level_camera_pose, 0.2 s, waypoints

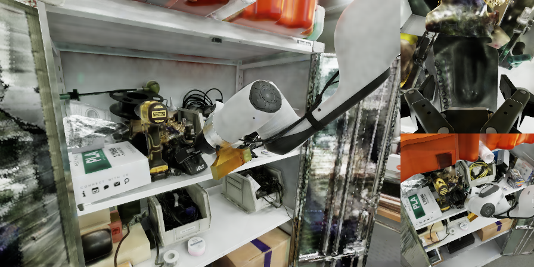R -34 203 602, -46 57 68, 75 -15 64, 88. Camera 572, 0 21 98, 100 0 0
R491551401454557568575485564088

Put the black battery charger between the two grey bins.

R491552403446558562570490571088
